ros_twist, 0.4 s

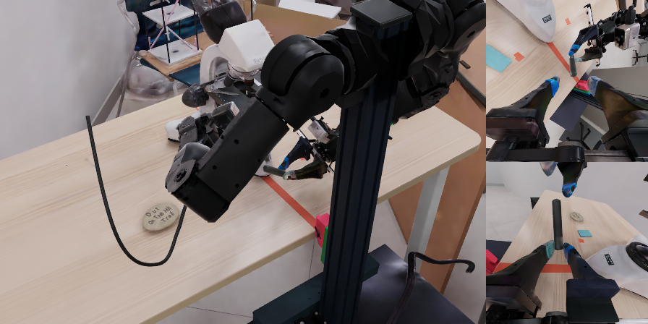R 206 5 74, 10 97 -22, 98 -6 20, 15. L 200 84 143, 6 -70 -71, -59 -60 54, 49. Camera -564 646 953, 63 -43 -65, -57 -82 0

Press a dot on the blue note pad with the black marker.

right_twist: {linear: {x: -0.001, y: -0.001, z: -0.002}, angular: {x: 0.00, y: 0.00, z: 0.00}}
right_gripper: {position: 0.000}
left_twist: {linear: {x: -0.003, y: -0.032, z: -0.033}, angular: {x: 0.00, y: 0.00, z: -0.01}}
left_gripper: {position: 0.048}
